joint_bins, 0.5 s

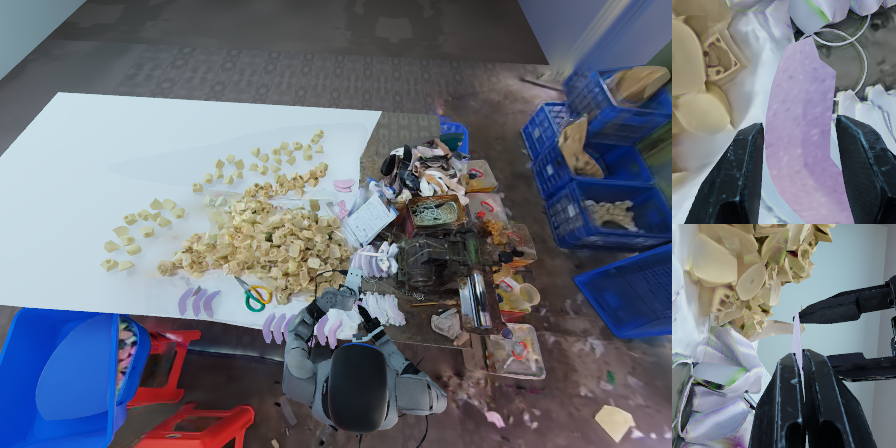R joints -1 -30 50 -1 -79 14 -25, 242 -26 93, 79 61 -3, -8 15 99, 1. L joints -48 18 -32 -1 -106 57 79, 310 -3 106, 47 -21 -86, -23 -97 11, 31. Camera 56 53 1109, 46 3 -89, 8 -100 0

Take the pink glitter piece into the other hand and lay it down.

128 128 128 128 127 126 128 0 137 140 138 98 133 128 121 153
